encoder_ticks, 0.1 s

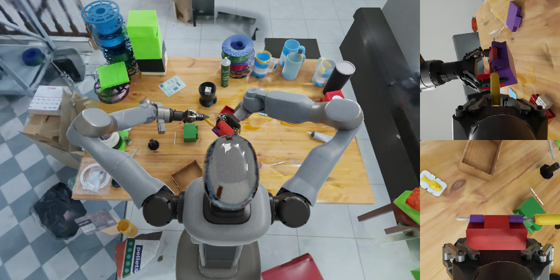R joints -124 -57 85 99 32 6 -46, 457 -7 146, 2 42 -91, 61 72 34, 94. L joints 117 45 -51 -93 30 -30 -48, 495 77 214, 15 -94 -31, 15 33 -93, 17. Camera -190 39 1229, 48 2 -88, 2 -100 -1
634,1402,3013,3175,2410,2114,1523,94,3385,2562,1471,993,2387,1708,1500,17

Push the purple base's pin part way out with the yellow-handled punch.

634,1403,3013,3176,2410,2115,1525,53,3385,2564,1471,996,2388,1702,1498,0
